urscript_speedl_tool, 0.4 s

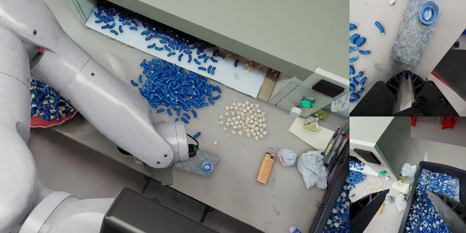R 401 671 89, 10 83 55, 98 0 -18, 82. L -31 890 79, -1 100 0, 12 0 -99, 7. Camera 914, 0 98 21, 100 0 0

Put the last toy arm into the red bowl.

speedl(in_tool([0.000, 0.000, 0.000, 0.00, 0.00, 0.00]), a=5) # right
rq_move(2) # right
speedl(in_tool([-0.157, -0.117, -0.090, 0.00, 0.00, 0.00]), a=5) # left
rq_move(255) # left
